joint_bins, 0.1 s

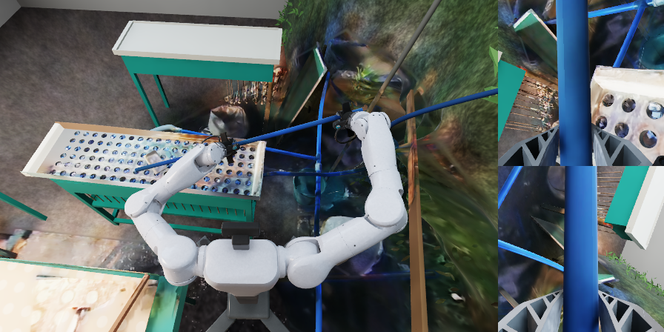R joints 56 -36 -61 -68 24 -21 39, 604 -401 401, 75 17 -63, 58 29 76, 21. L joints 22 -46 -25 -101 -14 45 -32, 571 51 243, 68 -40 -61, -72 -25 -64, 22. Camera -173 -39 1279, 52 2 -86, 1 -100 -2

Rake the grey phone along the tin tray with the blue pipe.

129 128 128 128 128 128 129 153 128 128 128 128 128 128 128 0
